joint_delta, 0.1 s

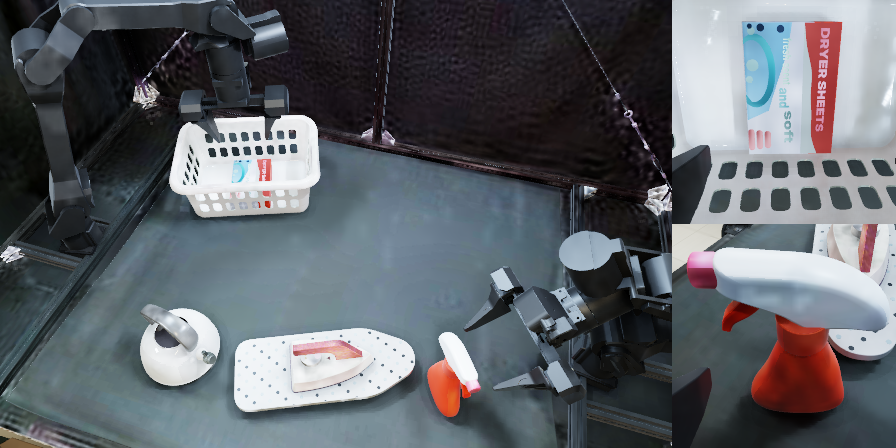R joints 15 12 13 -37 -23 -14, -80 -275 111, -44 73 -53, 86 51 -2, 86. L joints 32 104 93 -78 2 -67, 221 205 148, -2 -3 -100, 32 -95 2, 86. Camera -405 -153 745, 61 17 -78, 27 -96 0

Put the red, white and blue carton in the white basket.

R503508500500504504500 L499499520478500501501
